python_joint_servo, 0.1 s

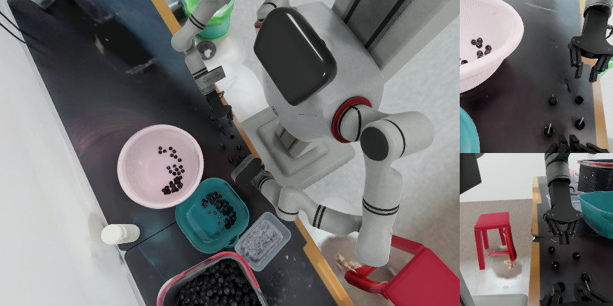R joints 3 92 -123 -65 -63 -67 59, 172 -102 48, -1 87 -50, 100 2 0, 22. L joints -14 -90 141 97 105 39 -137, 197 34 39, 5 -66 -75, -96 -23 15, 8. Camera 346 219 1046, -13 -22 -97, -86 50 0
right.servo_j([0.056, 1.604, -2.140, -1.140, -1.105, -1.168, 1.028])
right.gripper.move(0.022)
left.servo_j([-0.251, -1.567, 2.457, 1.701, 1.833, 0.673, -2.385])
left.gripper.move(0.008)

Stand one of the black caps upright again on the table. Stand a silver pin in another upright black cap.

right.servo_j([0.056, 1.599, -2.136, -1.136, -1.102, -1.175, 1.023])
right.gripper.move(0.021)
left.servo_j([-0.254, -1.548, 2.462, 1.766, 1.969, 0.728, -2.557])
left.gripper.move(0.006)
